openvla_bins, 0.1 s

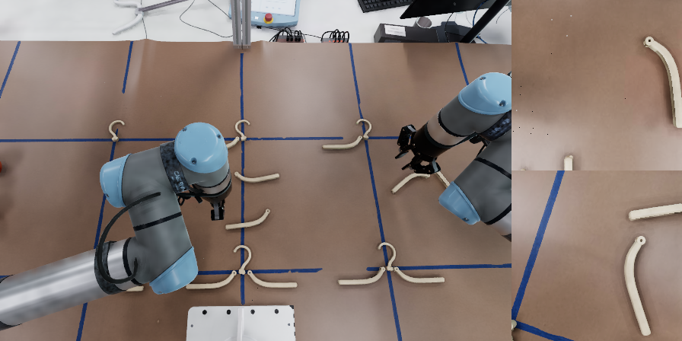R 407 -26 768, -2 35 93, 34 88 -33, 32. L -92 75 712, -3 36 93, -8 -93 36, 32. Camera 798, 2 -36 -93

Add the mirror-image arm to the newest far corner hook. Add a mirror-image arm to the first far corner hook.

130 130 130 128 127 126 92 131 126 131 129 128 127 92
